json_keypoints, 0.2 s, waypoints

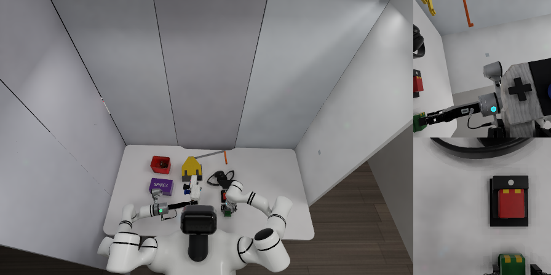R 267 -165 36, 0 0 -100, 1 -100 0, 46. L 253 21 218, 14 -99 5, -23 2 97, 37. Camera -121 -16 1337, 57 -2 -82, -1 -100 1
{"right": {"points": [267.6, -164.9, 155.6, 266.8, -131.8, 35.6, 267.8, -197.8, 35.5]}, "left": {"points": [235.6, 139.2, 212.0, 246.3, 21.1, 246.2, 259.6, 20.1, 190.4]}}

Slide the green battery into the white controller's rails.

{"right": {"points": [269.9, -164.3, 145.7, 267.4, -130.8, 25.7, 268.4, -198.2, 25.8]}, "left": {"points": [235.4, 138.6, 212.6, 251.0, 20.2, 227.9, 255.6, 20.0, 208.5]}}
